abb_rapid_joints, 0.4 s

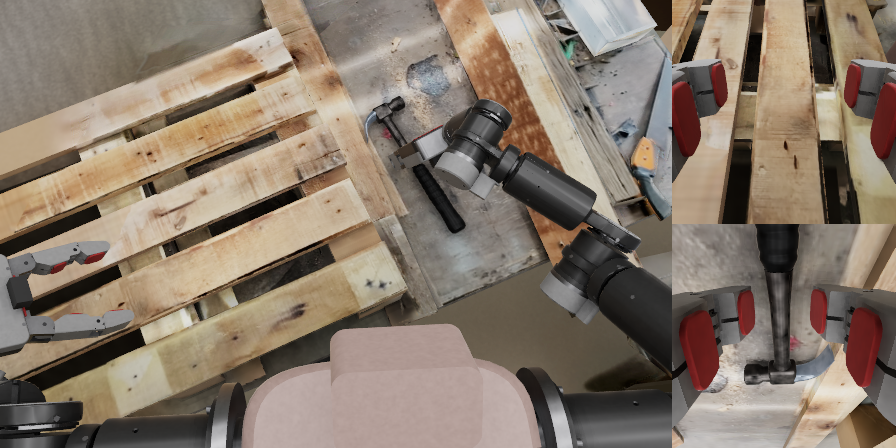R joints -41 107 -146 53 22 -78 29, 567 -126 27, 29 16 -94, -42 91 2, 55. L joints -93 -42 32 -111 -115 128 40, 268 412 233, 28 -71 -64, -94 -35 -2, 106. Camera 34 49 1213, 31 -1 -95, -5 -100 -1
T_ROB_R: MoveAbsJ [-41.4,107.2,-145.9,53.4,22.1,-77.8,28.7], vmax, fine, tool0;
T_ROB_R: g_MoveTo 54.9;
T_ROB_L: MoveAbsJ [-93.2,-41.5,31.8,-110.8,-115.2,127.8,39.8], vmax, fine, tool0;
T_ROB_L: g_MoveTo 106.0;

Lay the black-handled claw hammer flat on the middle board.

T_ROB_R: MoveAbsJ [-42.2,107.3,-146.2,52.0,21.5,-76.0,28.5], vmax, fine, tool0;
T_ROB_R: g_MoveTo 30.5;
